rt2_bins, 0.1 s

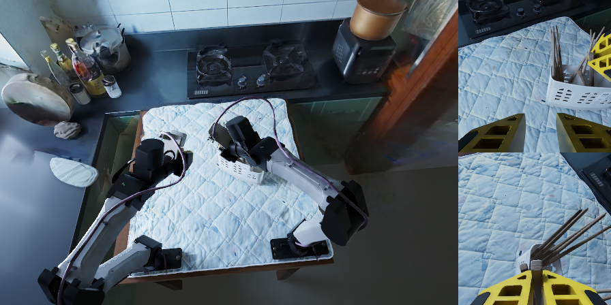R 317 -21 247, 62 45 -65, 75 -57 32, 5. L 267 106 291, 75 -44 -50, -48 -87 6, 23. Camera -190 -18 958, 55 -2 -83, -8 -100 -3

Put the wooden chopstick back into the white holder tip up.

0 127 128 132 130 131 128 255 121 131 131 121 133 131 135
